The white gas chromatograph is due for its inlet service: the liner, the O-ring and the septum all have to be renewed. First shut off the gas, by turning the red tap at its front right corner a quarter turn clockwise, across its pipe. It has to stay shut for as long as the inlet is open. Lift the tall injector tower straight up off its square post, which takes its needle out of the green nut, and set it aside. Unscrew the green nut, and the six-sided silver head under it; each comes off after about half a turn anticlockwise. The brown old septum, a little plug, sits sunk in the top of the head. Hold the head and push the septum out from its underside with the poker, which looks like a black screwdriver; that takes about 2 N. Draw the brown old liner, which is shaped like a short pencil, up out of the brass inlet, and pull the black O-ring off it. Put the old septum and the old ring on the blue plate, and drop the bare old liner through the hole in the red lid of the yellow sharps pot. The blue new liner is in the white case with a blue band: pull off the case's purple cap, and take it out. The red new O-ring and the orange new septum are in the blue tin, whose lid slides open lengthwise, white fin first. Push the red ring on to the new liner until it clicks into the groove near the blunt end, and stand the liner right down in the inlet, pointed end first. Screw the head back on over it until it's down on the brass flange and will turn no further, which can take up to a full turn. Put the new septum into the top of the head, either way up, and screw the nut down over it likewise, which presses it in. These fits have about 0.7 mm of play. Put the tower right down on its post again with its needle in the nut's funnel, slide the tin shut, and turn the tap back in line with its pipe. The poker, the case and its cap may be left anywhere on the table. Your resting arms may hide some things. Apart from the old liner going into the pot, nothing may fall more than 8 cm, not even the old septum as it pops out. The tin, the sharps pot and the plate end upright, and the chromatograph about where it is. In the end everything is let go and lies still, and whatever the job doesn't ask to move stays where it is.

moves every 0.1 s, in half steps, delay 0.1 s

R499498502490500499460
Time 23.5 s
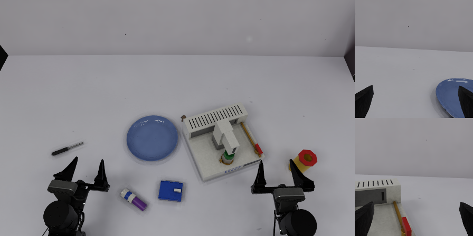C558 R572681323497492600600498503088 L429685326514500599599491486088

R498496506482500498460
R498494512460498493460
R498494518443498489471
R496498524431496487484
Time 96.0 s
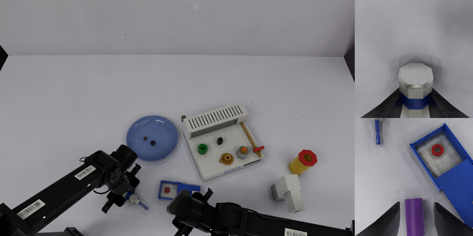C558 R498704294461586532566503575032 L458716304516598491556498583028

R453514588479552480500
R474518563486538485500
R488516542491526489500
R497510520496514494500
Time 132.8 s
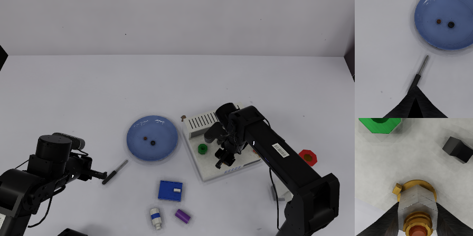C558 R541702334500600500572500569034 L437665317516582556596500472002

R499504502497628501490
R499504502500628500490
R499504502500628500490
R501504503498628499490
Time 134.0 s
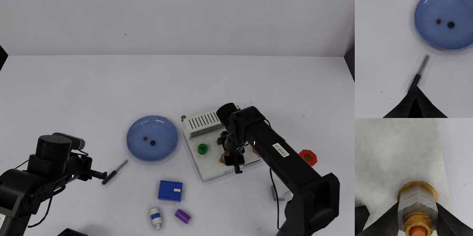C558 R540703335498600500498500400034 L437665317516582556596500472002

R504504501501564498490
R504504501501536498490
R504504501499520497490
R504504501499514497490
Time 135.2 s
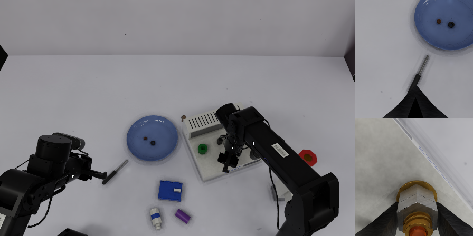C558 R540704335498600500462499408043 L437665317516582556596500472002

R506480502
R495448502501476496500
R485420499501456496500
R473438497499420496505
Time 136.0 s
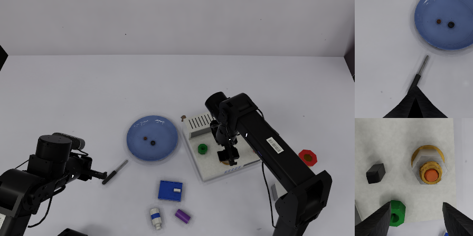C558 R531692337498600501526501403053 L437665317516582556596500472002

R465500511501372496500
R464506517501372496500
R464510519501372496500
R470520521503380497500
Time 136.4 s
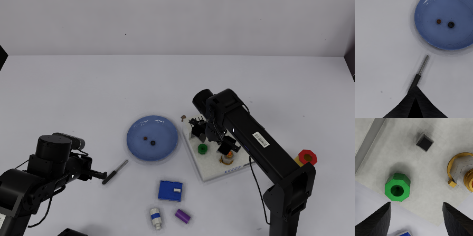C558 R524692340498600499585501448053 L437665317516582556596500472002

R475530525503388497500
R485542520504428499500
R493552515504466499500
R497544509504486499500
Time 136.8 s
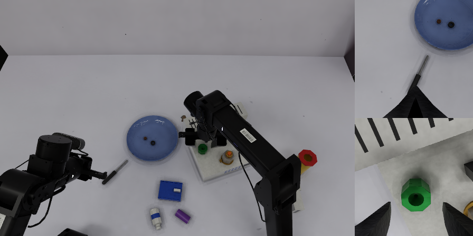C558 R520700342499600498600501500053 L437665317516582556596500472002

R497530509506492500500
R497514509506494502500
R499500508504494501500
R498494506504494499500
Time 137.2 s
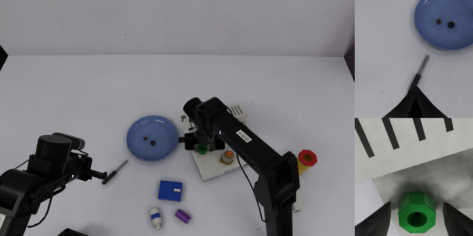C558 R520707342500600498600500502053 L437665317516582556596500472002

R498492506504494499500
R498492506504494501500
R500494506504494501500
R499494504
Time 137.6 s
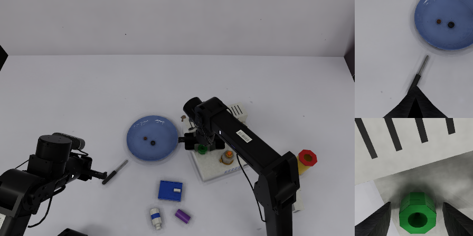C558 R519706342499600498600501503053 L437665317516582556596500472002

R499496504
hold
hold
hold
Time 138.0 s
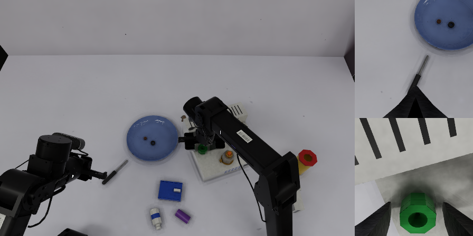C558 R519706343499600499600501504053 L437665317516582556596500472002

R500498500500500500484
R500498500500500500484
R500498500500500500473
R500498500500500500481
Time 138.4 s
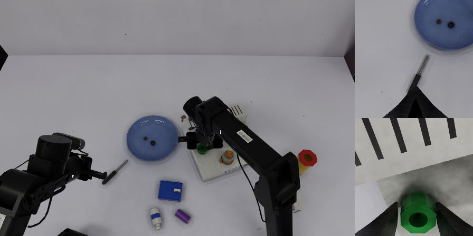C558 R519706343499600500600501504035 L437665317516582556596500472002

R501500498500500500489
R501500498500500500489
R501500498500500500489
R503488499
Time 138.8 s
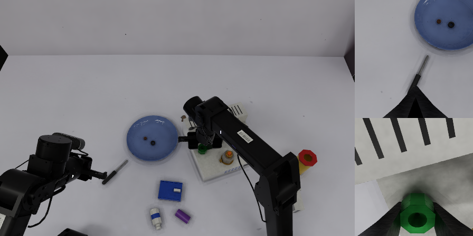C558 R519705343499600500600501504032 L437665317516582556596500472002

R503476499
R513450494499468497490
R525432488499438497490
R541434480499406497490
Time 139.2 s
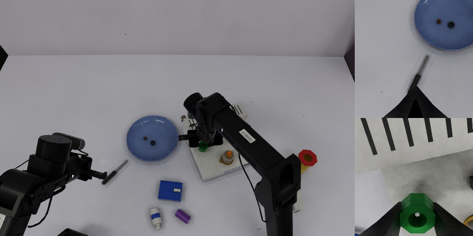C558 R520699343499600500599501516032 L437665317516582556596500472002

R548442478499388496490
R549458479499378496490
R548468478499376497490
R546482478498374499490
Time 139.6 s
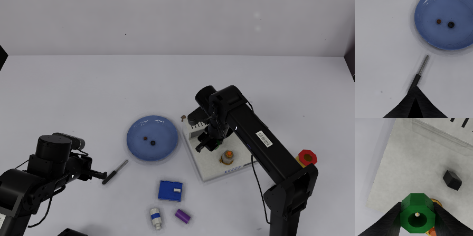C558 R529688340500600501567499574032 L437665317516582556596500472002

R543490479498374499490
R543504481498374499490
R542516483498374499490
R525524488499410502490
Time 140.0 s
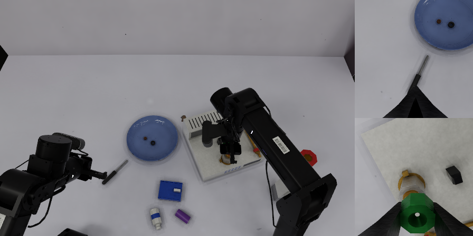C558 R538687336501600500496500600032 L437665317516582556596500472002

R510526495499446502490
R498516499501476504490
R498508499499490504490
R497500497
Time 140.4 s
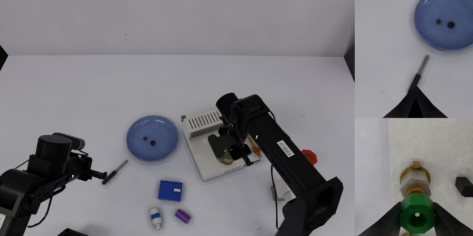C558 R541691335501600501464500593032 L437665317516582556596500472002

R495500496
R495502496
R496502494
R495500496
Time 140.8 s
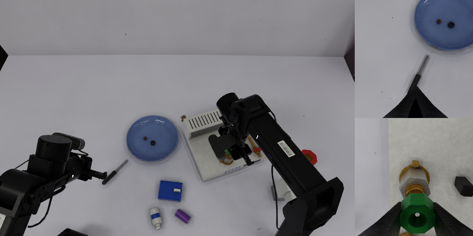C558 R541691335501600501463499593032 L437665317516582556596500472002

R497500497
hold
hold
hold
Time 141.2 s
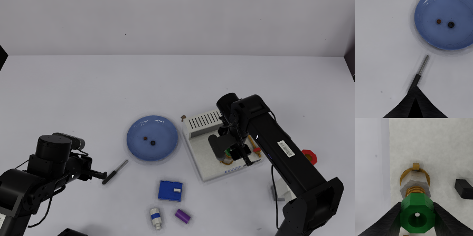C558 R541691335500600500463500593032 L437665317516582556596500472002

R499506497
R497514497
R496518499
R497518503
R497518503
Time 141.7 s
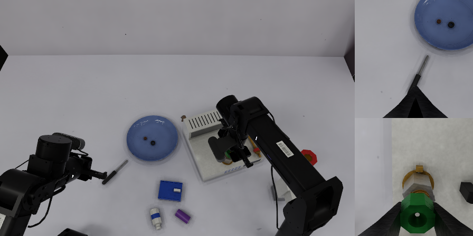C558 R541693334500600499463501593032 L437665317516582556596500472002

R497516503
R497512501
R500508500
hold
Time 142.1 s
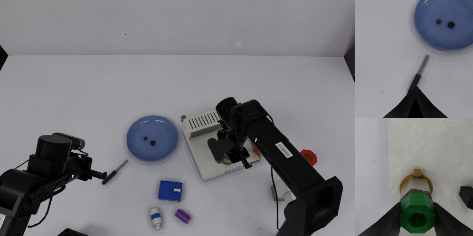C558 R541695335499600500463499593032 L437665317516582556596500472002

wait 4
R502502501501516498490
R501502503501530498490
R501502503500562500490
R501502503500588500490
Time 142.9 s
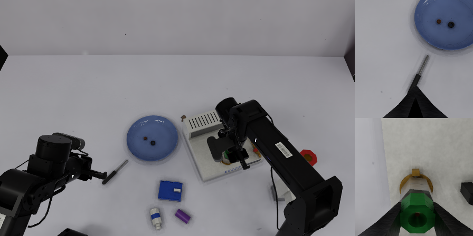C558 R541696335500600500475500597032 L437665317516582556596500472002

R501502504500608500490
R501502504499618502490
R501502504499622502490
R501502504499622502490
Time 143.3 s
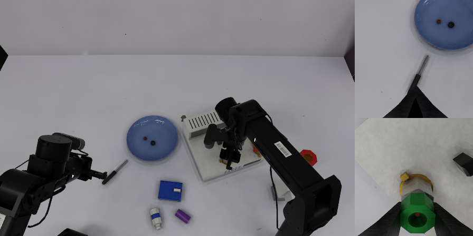C558 R541696335500600500539500592032 L437665317516582556596500472002

R501502504499622502490
R501502504500624500490
R502502505500624500490
R502502505500624500490
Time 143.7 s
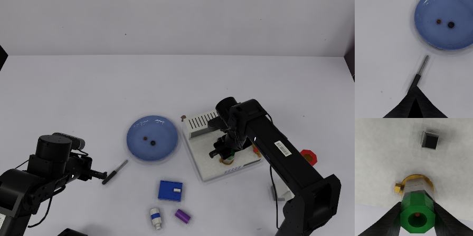C558 R541696335499600500592501540032 L437665317516582556596500472002

R502502505502624501490
R503502503502622501490
R505502504502622501490
R505502504500624500490
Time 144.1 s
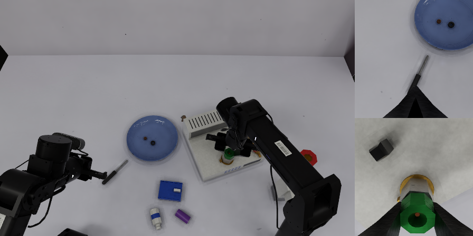C558 R541697335499600499594501466032 L437665317516582556596500472002

R503502503500624500490
R503502503500622500490
R504502501500618500490
R504502501500614500490
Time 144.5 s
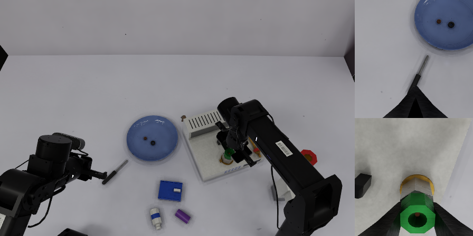C558 R541697335498600499545500411032 L437665317516582556596500472002

R504504501501586498490
R504504501501562498490
R504502501501534498490
R504502501501520498490
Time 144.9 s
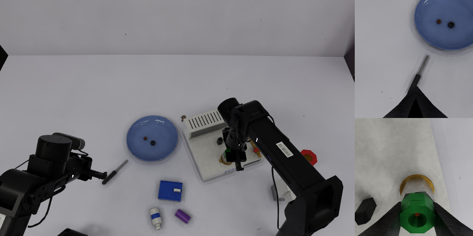C558 R541697335498600500501500400032 L437665317516582556596500472002

R504502501501512498490
R504502501501510498490
R504502501501510498490
R504502501501508498490
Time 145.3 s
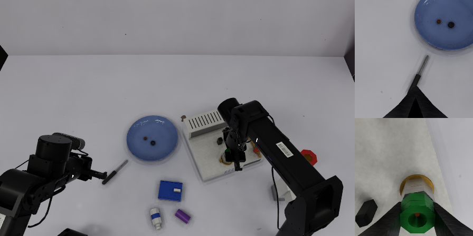C558 R541697335499600500498500400032 L437665317516582556596500472002

R504502501501506498490
R504502501
R504502501
R504502501
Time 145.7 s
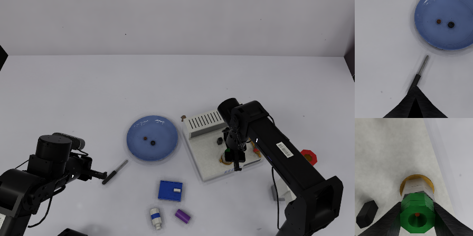C558 R541697335499600500495500400032 L437665317516582556596500472002

R504502501501502498519
R504502501501502498519
R502486501500496500513
R499472502500492500500
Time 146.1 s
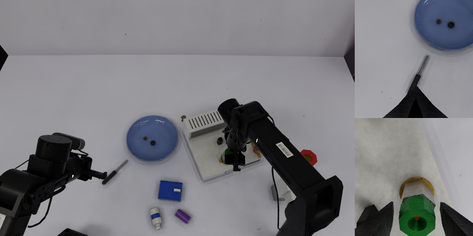C558 R541697335499600500491500400049 L437665317516582556596500472002

R525438496504478506516
R549412487508464509516
R582410469517442512509
R600426456525424515500
